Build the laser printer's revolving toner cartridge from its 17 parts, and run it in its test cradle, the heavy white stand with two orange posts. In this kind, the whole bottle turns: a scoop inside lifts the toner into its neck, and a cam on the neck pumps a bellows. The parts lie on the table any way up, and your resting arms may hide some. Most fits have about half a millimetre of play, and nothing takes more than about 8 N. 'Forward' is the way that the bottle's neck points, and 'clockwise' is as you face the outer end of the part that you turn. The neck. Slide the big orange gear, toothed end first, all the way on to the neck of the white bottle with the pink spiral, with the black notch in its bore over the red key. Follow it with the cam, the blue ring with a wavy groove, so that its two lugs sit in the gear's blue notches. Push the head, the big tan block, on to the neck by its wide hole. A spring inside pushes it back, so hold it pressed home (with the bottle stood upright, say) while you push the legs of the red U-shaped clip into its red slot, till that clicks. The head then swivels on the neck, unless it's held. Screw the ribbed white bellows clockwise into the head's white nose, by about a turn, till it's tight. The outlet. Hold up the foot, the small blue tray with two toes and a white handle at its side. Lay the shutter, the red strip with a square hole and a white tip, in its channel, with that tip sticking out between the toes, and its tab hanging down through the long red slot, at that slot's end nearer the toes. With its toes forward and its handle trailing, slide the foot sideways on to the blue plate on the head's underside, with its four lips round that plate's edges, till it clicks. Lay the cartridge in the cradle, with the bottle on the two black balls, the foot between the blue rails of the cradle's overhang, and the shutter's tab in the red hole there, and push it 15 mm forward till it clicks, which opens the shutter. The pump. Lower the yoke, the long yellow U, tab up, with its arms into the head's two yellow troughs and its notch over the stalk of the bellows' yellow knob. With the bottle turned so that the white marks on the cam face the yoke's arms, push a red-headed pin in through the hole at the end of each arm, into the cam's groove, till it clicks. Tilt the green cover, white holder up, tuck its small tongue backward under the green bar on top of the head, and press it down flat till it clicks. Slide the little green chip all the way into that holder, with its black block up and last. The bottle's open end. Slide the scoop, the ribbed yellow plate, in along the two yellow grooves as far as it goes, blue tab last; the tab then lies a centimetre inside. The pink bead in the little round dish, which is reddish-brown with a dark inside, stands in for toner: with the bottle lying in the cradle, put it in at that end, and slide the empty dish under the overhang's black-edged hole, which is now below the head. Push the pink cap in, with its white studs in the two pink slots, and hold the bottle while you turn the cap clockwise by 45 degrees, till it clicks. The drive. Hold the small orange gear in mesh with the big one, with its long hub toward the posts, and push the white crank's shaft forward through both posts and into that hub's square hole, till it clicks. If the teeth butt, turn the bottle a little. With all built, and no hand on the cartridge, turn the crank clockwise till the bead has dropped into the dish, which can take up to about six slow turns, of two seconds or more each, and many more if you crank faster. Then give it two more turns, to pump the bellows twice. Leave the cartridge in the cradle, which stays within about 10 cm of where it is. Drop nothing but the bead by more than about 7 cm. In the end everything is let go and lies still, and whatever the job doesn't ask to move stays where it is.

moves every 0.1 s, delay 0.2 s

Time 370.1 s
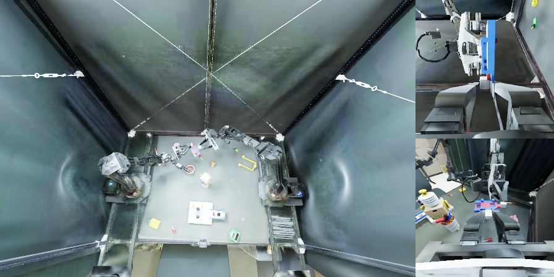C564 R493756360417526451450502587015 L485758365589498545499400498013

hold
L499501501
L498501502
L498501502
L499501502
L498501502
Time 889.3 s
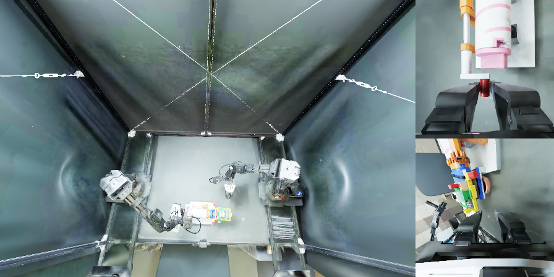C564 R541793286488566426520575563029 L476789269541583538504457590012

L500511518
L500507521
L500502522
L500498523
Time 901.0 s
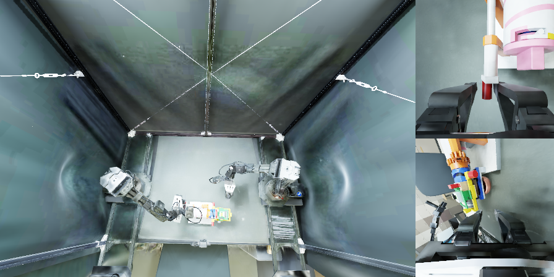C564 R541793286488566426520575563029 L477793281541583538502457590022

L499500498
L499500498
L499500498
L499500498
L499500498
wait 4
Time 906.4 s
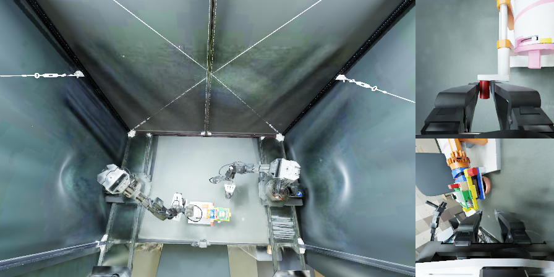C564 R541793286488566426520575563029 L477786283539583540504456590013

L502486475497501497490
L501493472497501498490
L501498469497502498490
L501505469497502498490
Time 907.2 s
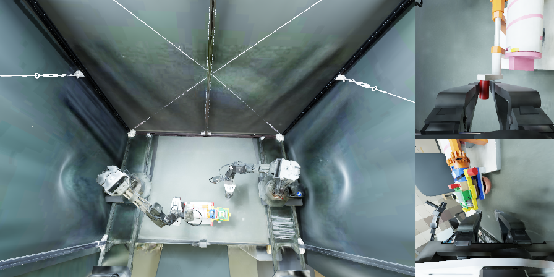C564 R541793286488566426520575563029 L477781277540581543499453588013

L501536483496504501490
L502524504
L502515508
L502511509
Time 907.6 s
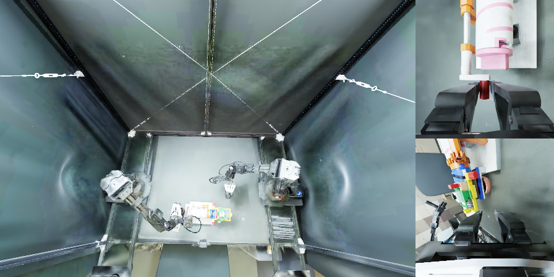C564 R541793286488566426520575563029 L477790270541583538503457590013

L501507506
L501505507
L501504508
L501504509
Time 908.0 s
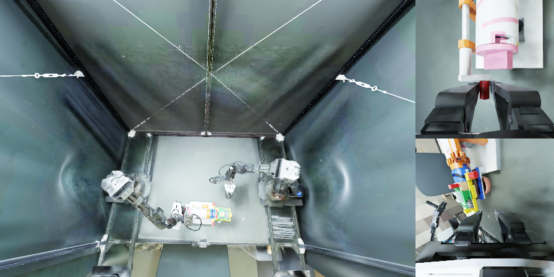C564 R541793286488566426520575563029 L477793272541583538503457590013

L501503509
L501502509
L501501506
L501500504
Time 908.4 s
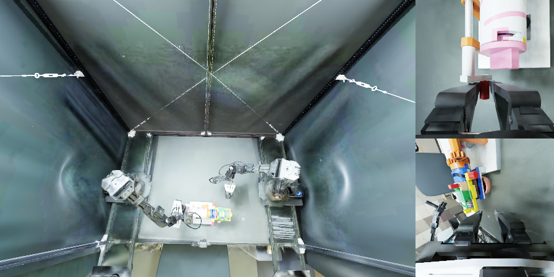C564 R541793286488566426520575563029 L477794274541583538503457590013

L501500503
L501500503
L501500503
L501500503
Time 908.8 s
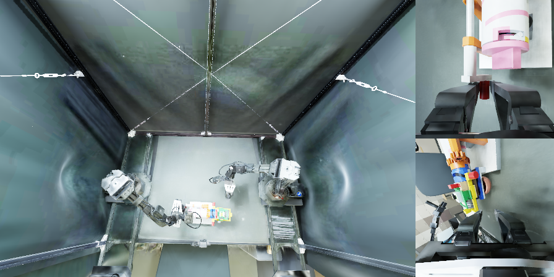C564 R541793286488566426520575563029 L477795274542583538503457590013

L501500503
L501500503
L501500502500500500514
L501500500500500500509
L500500501500501497506
L497500502500502494500
L496498502500503492500
L496496500499505491500
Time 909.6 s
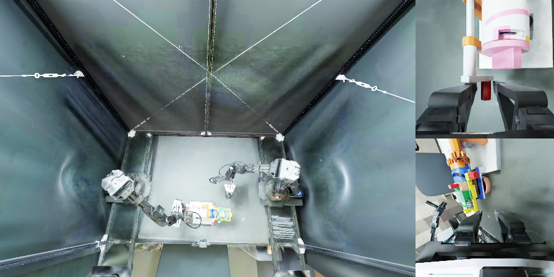C564 R541793286488566426520575563029 L477795275543582538503457590022

L498495500499504493500
L500496500499502496500
L501496500
L501496500
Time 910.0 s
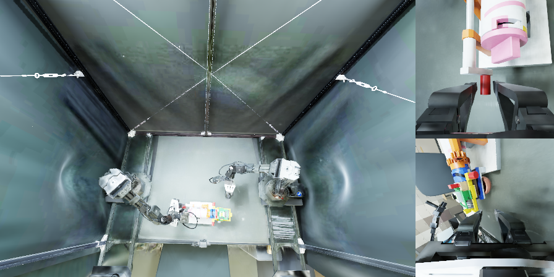C564 R541793286488566426520575563029 L476795275551579535504457590022

L501497500
L501497500
L501497500
L501497500
L501497500
L501497500
L500498501
hold
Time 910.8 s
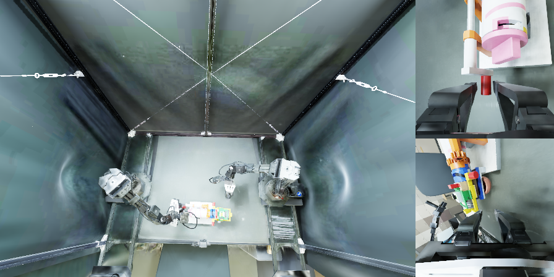C564 R541793286488566426520575563029 L476795275552578535504457590022

hold
hold
hold
L500500500500500500478
L500500500500500500478
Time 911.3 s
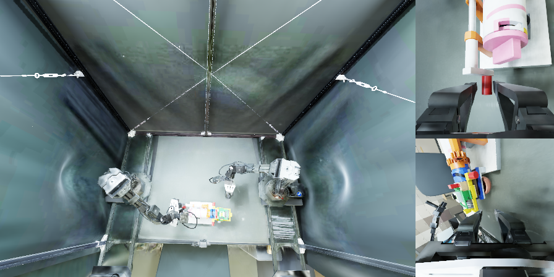C564 R541793286488566426520575563029 L476795275552578535503457590022

L500500500500500500487
L500500500500500500488
L500500500500500500488
hold
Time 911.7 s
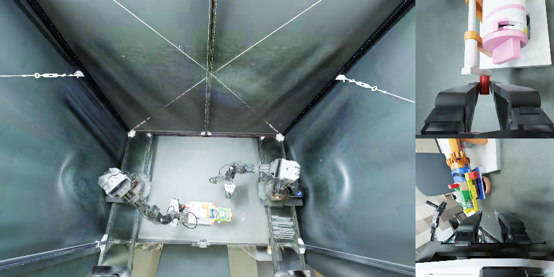C564 R541793286488566426520575563029 L476795275552578535503457590013

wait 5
L501499507
L502499514
L502496518
L503492522
L503486519
L502481516
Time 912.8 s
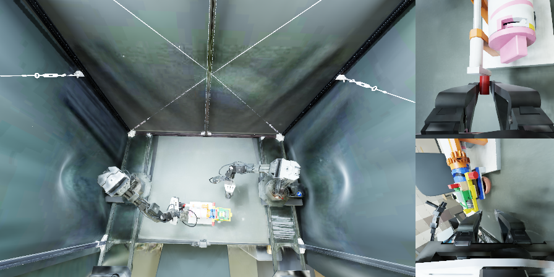C564 R541793286488566426520575563029 L476794278552578534504458591013

L502478509
L502478503
L502480497
L502480492
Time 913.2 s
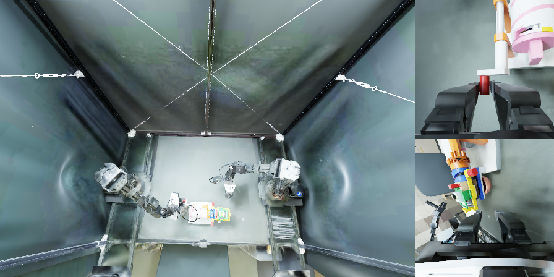C564 R541793286488566426520575563029 L476789283552578535503457590013

L502482487
L502484483
L502488479
L501492477
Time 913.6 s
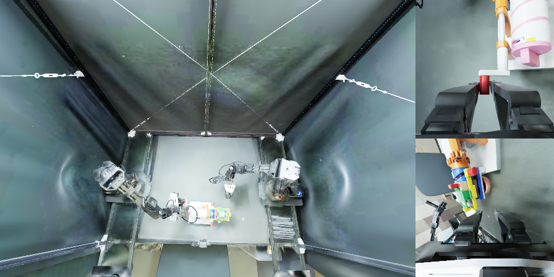C564 R541793286488566426520575563029 L476783282551578536503457590013

L502498476
L502503475
L502509477
L501514479
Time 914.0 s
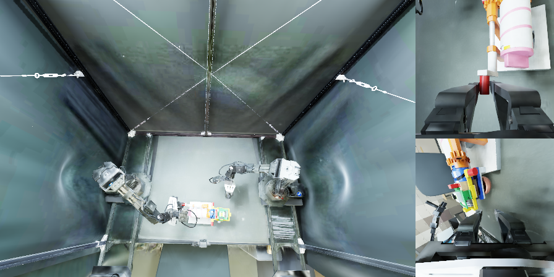C564 R541793286488566426520575563029 L476781276552578536502457590013

L502517485
L502521490
L502521496
L502521501
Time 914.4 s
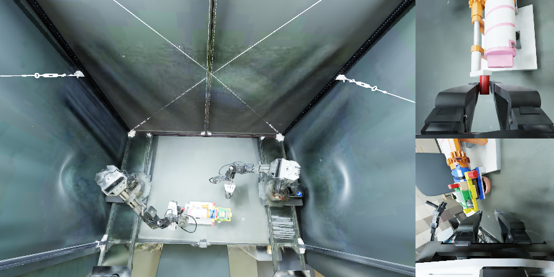C564 R541793286488566426520575563029 L475785270552578535503458591013

L502520507
L502519512
L502515516
L502513520
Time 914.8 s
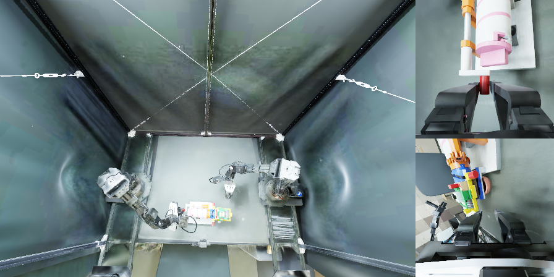C564 R541793286488566426520575563029 L475791270552578534503458591013

L502507523
L503502525
L503495524
L503489522
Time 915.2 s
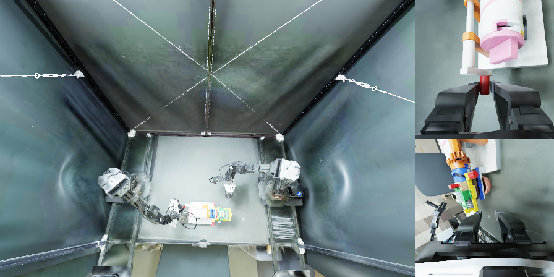C564 R541793286488566426520575563029 L476794275552578534504458591013

L503484517
L503481512
L502478505
L502478501
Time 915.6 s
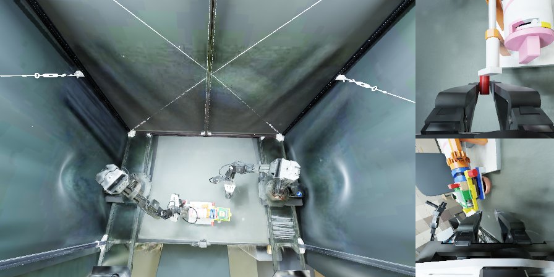C564 R541793286488566426520575563029 L476792282551578535503457590013

L502479494
L502480490
L502483486
L502485482
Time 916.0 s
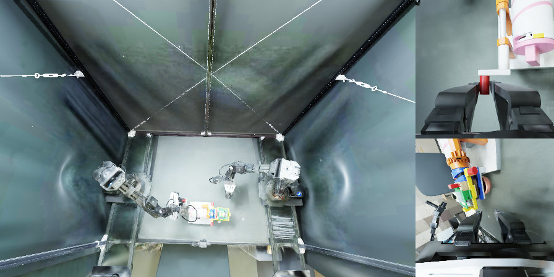C564 R541793286488566426520575563029 L476785283552578535503457590013

L502489478
L502494476
L502501476
L502506476
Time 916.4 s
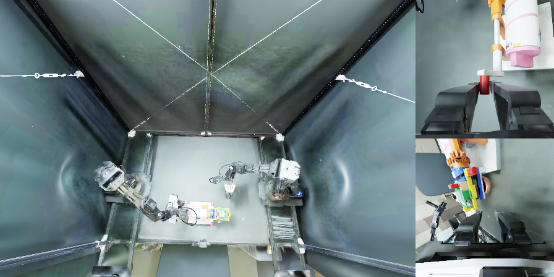C564 R541793286488566426520575563029 L476781278551578536503457590013

L502511478
L501516480
L502512488
L502513493
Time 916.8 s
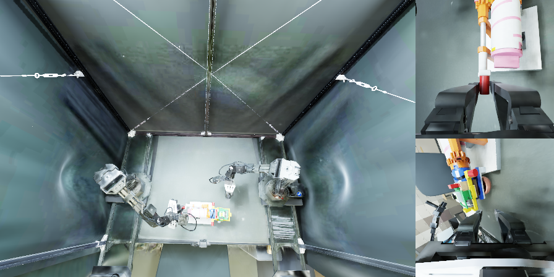C564 R541793286488566426520575563029 L475783272552578535503457590013

L502513495
L502514496
L502510498
L502509500
